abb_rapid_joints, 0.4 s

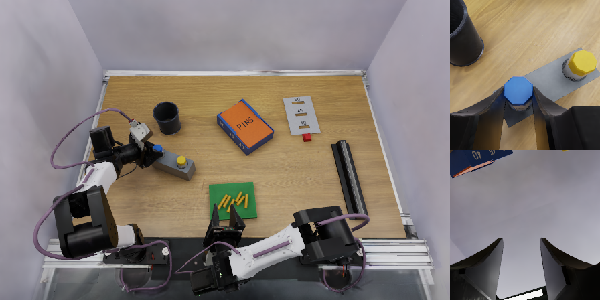R joints 104 110 69 -57 71 -60, 90 32 159, 92 19 -33, -6 93 35, 45. L joints 15 77 34 -2 58 39, 315 255 108, 59 -71 -39, -77 -64 1, 30. Camera -172 17 979, 49 1 -87, 0 -100 -1
T_ROB_R: MoveAbsJ [104.1,109.9,69.3,-57.5,71.2,-59.7], vmax, fine, tool0;
T_ROB_R: g_MoveTo 45.4;
T_ROB_L: MoveAbsJ [15.4,76.7,34.0,-1.6,57.6,38.7], vmax, fine, tool0;
T_ROB_L: g_MoveTo 30.0;

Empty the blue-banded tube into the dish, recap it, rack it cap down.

T_ROB_R: g_MoveTo 46.1;
T_ROB_L: MoveAbsJ [15.6,77.3,31.7,0.3,57.4,38.1], vmax, fine, tool0;
T_ROB_L: g_MoveTo 0.0;
